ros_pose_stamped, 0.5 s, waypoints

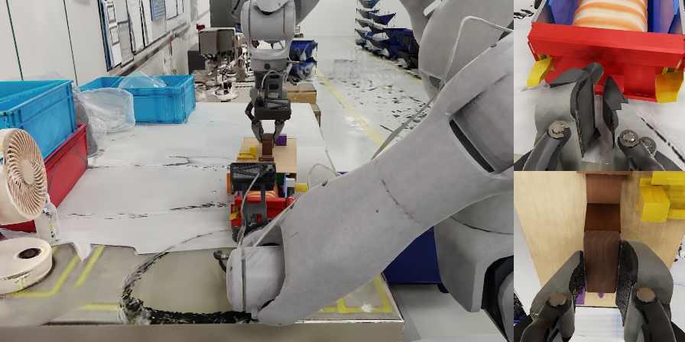R 406 -134 100, 0 1 -100, 100 -10 0, 23. L 429 113 28, 4 -97 -23, -100 -5 1, 0. Camera 447 791 400, -2 -93 -38, -100 2 0
right_pose: {position: {x: 0.4055, y: -0.1339, z: 0.0998}, orientation: {x: -0.740, y: -0.673, z: -0.001, w: 0.005}}
right_gripper: {position: 0.0233}
left_pose: {position: {x: 0.4293, y: 0.1127, z: 0.0276}, orientation: {x: 0.567, y: -0.539, z: 0.448, w: 0.431}}
left_gripper: {position: 0.0000}

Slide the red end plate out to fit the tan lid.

right_pose: {position: {x: 0.4083, y: -0.1114, z: 0.0995}, orientation: {x: -0.739, y: -0.674, z: -0.001, w: 0.004}}
right_gripper: {position: 0.0000}
left_pose: {position: {x: 0.4291, y: 0.1127, z: 0.0277}, orientation: {x: 0.567, y: -0.539, z: 0.448, w: 0.432}}
